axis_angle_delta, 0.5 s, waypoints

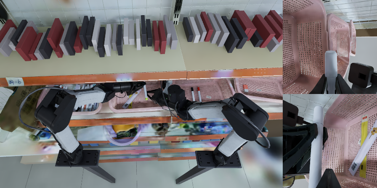R 302 -1 140, 56 78 -29, 10 -41 -91, 0. L 350 24 153, 37 -86 -35, 2 -37 93, 11. Camera -178 20 867, 55 1 -84, 1 -100 -1

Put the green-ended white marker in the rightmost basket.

right position: 0.5 -2.8 1.0; rotation: 0.88 -0.18 0.43 0.3
left position: -0.2 -0.1 -0.5; rotation: 0.55 0.70 -0.45 0.6; gripper: 0.0
